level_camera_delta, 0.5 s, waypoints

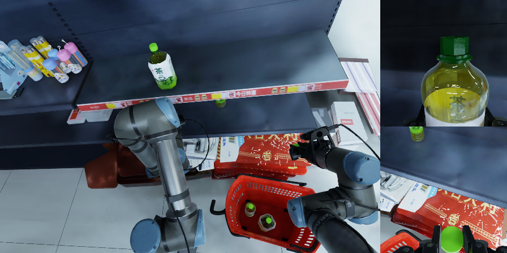R 269 807 366, -19 76 62, 96 0 29, 29. L -289 918 674, -18 18 97, 98 1 18, 58. Camera 674, -17 83 53, 98 19 0

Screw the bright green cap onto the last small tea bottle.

R500500500500500500472 L500484500500500500460
